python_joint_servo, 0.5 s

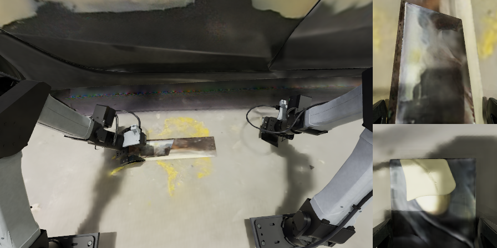R joints -18 124 48 10 1 1, 362 -429 14, 38 -13 -92, -33 -94 0, 75. L joints -13 131 52 0 42 71, 307 122 19, 0 -69 -73, -100 -2 2, 89. Camera 57 2 670, 47 -8 -88, -8 -100 5
right.servo_j([-0.316, 2.162, 0.830, 0.172, 0.010, 0.021])
right.gripper.move(0.075)
left.servo_j([-0.233, 2.281, 0.915, 0.003, 0.735, 1.237])
left.gripper.move(0.089)

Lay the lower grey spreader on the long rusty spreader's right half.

right.servo_j([-0.319, 2.120, 0.827, 0.123, 0.002, 0.021])
right.gripper.move(0.066)
left.servo_j([-0.207, 2.106, 0.915, -0.193, 0.740, 1.272])
left.gripper.move(0.090)
